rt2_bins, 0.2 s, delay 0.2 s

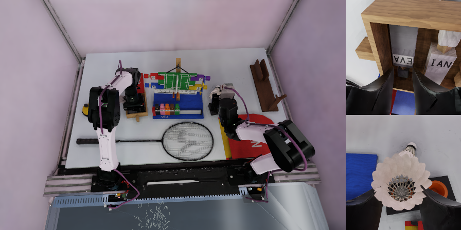R 359 -196 98, 95 -1 -30, -1 -100 0, 47. L 360 189 20, -19 0 -98, 98 11 -18, 25. Camera -184 38 978, 47 -1 -88, -4 -100 -2

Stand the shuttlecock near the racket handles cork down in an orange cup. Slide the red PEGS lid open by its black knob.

0 127 128 125 127 129 128 212 128 128 128 128 128 128 180
